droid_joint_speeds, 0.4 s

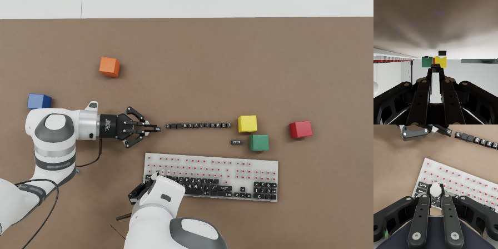R joints 37 7 18 -118 -24 137 56, 387 94 143, 34 9 -94, 27 -96 1, 15. L joints -3 24 -9 -120 -80 112 -38, 536 118 44, -3 -94 -34, 100 -3 0, 13. Camera 457 4 867, 11 0 -99, -1 -100 0

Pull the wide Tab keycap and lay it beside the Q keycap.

[-0.07, -0.37, -0.14, -0.49, 0.58, 0.33, -1.29, 1.00, -0.01, 0.01, 0.00, 0.01, -0.01, 0.02, 0.01, 1.00]
